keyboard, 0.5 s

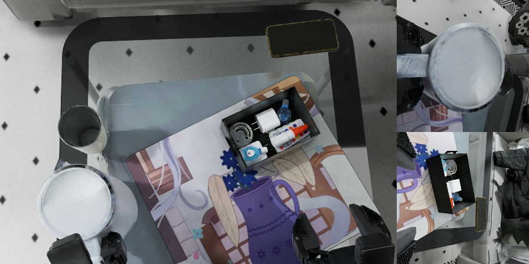R 232 909 86, -15 59 79, 98 1 18, 82. L -184 896 15, -22 82 53, 92 0 38, 29. Camera 1065, 0 97 24, 100 0 0

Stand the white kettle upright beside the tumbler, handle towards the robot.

R> x40 L> f2 z28
